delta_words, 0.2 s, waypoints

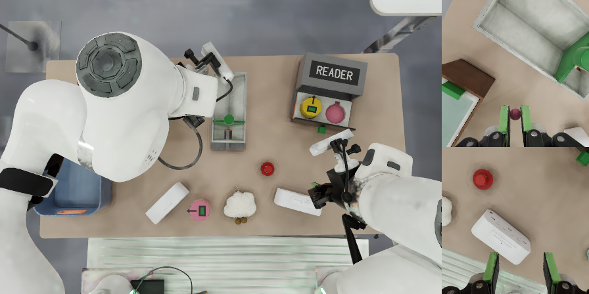R 239 608 -36, -3 100 8, 91 0 42, 44. L -81 593 149, 12 99 13, 60 3 -80, 11. Camera 845, -1 100 8, 100 1 0

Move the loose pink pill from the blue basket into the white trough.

R right 0 tipaway 0 open 1 L right 59 up 2 away 20 ccw 5 tipright 2 close 10
